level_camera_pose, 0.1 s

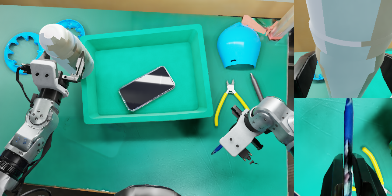R 196 762 52, -22 95 -22, -66 2 75, 9. L -220 634 239, 18 21 96, 98 -1 -18, 75. Camera 865, -4 98 20, 100 4 0
R549691263478595478434502575009 L445659310518521596598499482075

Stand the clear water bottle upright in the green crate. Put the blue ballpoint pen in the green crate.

R546690265476595480437500577000 L448659310522521595598499478058
